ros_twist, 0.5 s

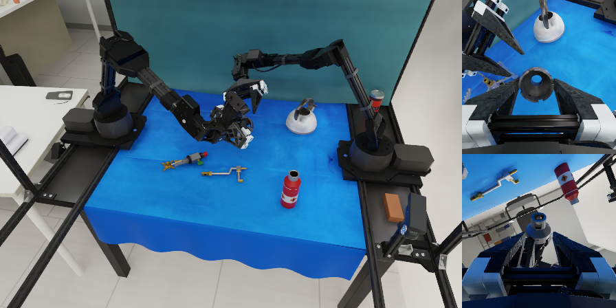R 22 -37 163, -85 -24 -46, 3 -91 41, 42. L -49 -39 167, 77 -49 -42, -62 -74 -27, 49. Camera -819 -128 792, 70 13 -70, 17 -99 -1

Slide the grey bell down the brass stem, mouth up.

right_twist: {linear: {x: 0.000, y: -0.018, z: 0.004}, angular: {x: 0.17, y: -0.12, z: 0.16}}
right_gripper: {position: 0.042}
left_twist: {linear: {x: 0.000, y: 0.000, z: -0.001}, angular: {x: 0.00, y: 0.00, z: 0.00}}
left_gripper: {position: 0.008}
